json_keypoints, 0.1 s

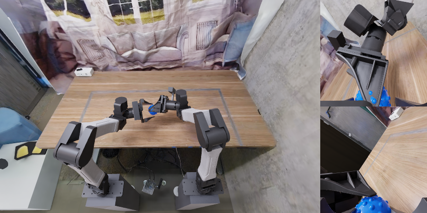R 385 5 144, 28 95 -15, 54 -29 -79, 46. L 382 5 148, 27 -95 -15, -83 -15 -53, 74. Camera -113 -40 814, 62 -1 -79, -2 -100 -1
{"right": {"points": [351.7, -108.8, 161.9, 366.9, 14.5, 169.8, 403.0, -4.5, 117.4]}, "left": {"points": [349.7, 118.9, 166.1, 342.7, -2.3, 123.1, 420.8, 11.7, 172.9]}}

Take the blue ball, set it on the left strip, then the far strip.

{"right": {"points": [351.5, -108.9, 161.9, 378.8, 8.1, 152.4, 390.8, 1.7, 134.9]}, "left": {"points": [352.0, 111.1, 164.5, 346.0, -10.3, 121.6, 424.3, 4.6, 170.9]}}
